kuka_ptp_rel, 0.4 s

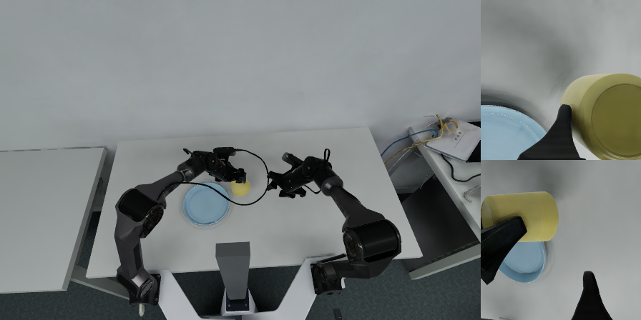R joints 11 81 -51 29 53 18, 267 -157 153, 16 42 -89, -34 -82 -45, 41. L joints -36 112 -81 -21 42 -6, 346 -19 112, 17 -42 -89, -34 -87 35, 62. Camera -160 -26 998, 55 -1 -83, -5 -100 -2

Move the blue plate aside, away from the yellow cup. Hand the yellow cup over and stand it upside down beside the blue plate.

R: PTP_REL {A1 -0.10, A2 0.00, A3 0.18, A4 0.02, A5 -0.10, A6 -0.19}
R: GRIP(39.9)
L: PTP_REL {A1 -4.19, A2 4.28, A3 -1.93, A4 14.28, A5 -5.30, A6 4.20}
L: GRIP(55.9)
